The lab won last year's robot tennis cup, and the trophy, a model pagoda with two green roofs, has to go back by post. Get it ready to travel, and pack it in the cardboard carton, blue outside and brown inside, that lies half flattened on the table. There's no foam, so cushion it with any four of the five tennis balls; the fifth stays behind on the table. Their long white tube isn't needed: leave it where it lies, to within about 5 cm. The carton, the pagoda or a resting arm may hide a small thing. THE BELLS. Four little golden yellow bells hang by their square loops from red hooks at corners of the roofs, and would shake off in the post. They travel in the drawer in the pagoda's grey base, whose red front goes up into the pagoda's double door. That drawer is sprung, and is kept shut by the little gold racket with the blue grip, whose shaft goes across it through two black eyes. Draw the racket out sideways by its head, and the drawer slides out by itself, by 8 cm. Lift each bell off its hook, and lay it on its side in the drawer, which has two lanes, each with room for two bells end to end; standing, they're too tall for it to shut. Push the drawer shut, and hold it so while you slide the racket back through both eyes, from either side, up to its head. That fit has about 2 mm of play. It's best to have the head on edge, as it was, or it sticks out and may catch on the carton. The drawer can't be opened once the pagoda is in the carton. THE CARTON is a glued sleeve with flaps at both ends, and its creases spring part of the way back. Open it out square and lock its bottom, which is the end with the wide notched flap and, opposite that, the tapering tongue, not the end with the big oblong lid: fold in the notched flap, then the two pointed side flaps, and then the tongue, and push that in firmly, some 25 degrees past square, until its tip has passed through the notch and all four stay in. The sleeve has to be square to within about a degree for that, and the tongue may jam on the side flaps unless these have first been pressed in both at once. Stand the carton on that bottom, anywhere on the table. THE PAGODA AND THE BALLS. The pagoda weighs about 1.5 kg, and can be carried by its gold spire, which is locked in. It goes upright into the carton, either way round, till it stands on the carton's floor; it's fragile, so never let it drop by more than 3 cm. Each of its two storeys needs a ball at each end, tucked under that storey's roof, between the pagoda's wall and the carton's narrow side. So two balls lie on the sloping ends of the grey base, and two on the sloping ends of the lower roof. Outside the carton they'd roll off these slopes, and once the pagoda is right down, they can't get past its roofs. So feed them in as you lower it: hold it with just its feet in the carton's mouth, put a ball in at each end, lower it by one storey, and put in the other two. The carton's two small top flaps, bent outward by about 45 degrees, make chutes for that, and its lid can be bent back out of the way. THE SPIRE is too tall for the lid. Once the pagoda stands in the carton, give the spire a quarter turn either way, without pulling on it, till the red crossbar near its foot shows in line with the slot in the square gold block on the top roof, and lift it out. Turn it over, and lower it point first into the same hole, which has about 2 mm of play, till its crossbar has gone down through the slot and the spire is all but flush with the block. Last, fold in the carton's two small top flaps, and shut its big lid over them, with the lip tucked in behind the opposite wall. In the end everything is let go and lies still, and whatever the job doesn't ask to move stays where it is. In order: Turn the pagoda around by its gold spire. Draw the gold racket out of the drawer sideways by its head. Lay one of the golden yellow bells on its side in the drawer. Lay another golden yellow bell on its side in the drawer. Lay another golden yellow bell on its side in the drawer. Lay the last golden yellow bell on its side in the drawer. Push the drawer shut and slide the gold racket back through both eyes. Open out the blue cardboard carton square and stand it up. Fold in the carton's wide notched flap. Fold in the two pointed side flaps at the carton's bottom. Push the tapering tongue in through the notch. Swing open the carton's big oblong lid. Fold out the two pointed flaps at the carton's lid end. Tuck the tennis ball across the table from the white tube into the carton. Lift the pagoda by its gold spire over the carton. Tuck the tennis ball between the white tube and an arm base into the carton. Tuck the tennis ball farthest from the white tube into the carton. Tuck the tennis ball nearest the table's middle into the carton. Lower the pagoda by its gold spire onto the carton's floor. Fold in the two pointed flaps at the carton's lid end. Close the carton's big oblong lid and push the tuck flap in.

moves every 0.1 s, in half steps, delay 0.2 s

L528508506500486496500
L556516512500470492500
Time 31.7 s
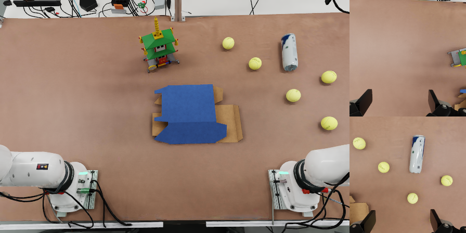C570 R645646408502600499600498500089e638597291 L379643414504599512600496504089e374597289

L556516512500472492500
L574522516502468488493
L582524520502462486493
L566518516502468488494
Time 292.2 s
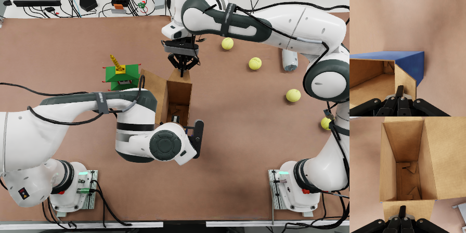C570 R506699368494590457402502518000e605628327 L499700307506593537485537408000e385595266

R502514528502494502500 L474500484512498498500
R498512522502494502500 L476498490512498498500
R498510516502494504500 L476494498512498498500
R498506512502494504500 L476492502512498498500
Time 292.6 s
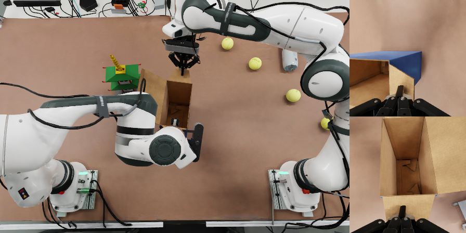C570 R506700370494590457402502518000e605630328 L498701304506593537485537408000e384595265

R498506510502494502500 L476492504512500498500
R498504510502496502500 L476492504512500498500
R498504510 L478490504512500498500
R498504506 L484492506510500498500
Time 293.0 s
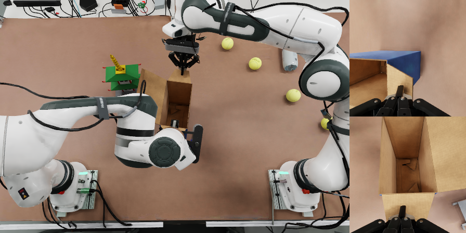C570 R506700371494590458401501517000e604631328 L498701304506593537485538409000e384595265

L492492506506500498500
L498496506
L504498506
L508502506
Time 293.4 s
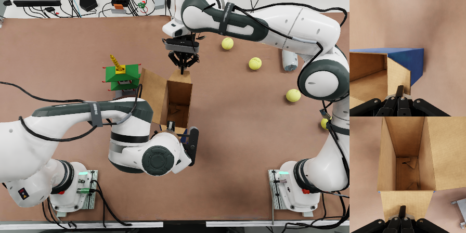C570 R506701372494590458401500516000e604631328 L495700303506591542486542410000e381595262

L508502504
L508502500
L508502498
L508502498
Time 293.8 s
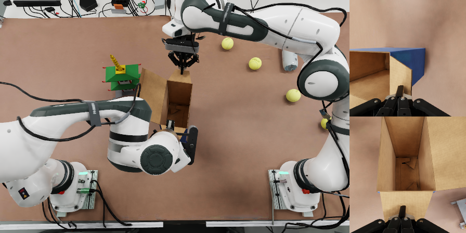C570 R506701372494591458401500515000e604631328 L494700304507590542486543411000e380595262

L506502498
L506502498
L506502498
R502466502 L506468496
R502432504 L506434494
R506410514502504500500 L498410500
R508402520502506502500 L484394504496498504500
R522442534502518502514 L462412526490494506514
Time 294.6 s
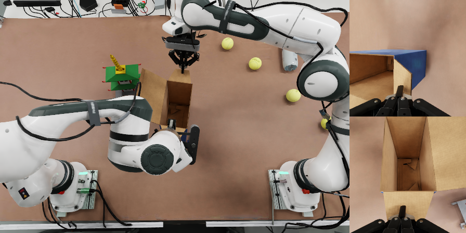C570 R507697372495590458401501515000e604631328 L496696305508590543486544411000e380595262

R536482546502526500509 L444434548486492508505
R548514552500532500508 L434458564482490510505
R556530554500536500505 L430470570480490510500
R560538550500538500507 L432472566480490508505
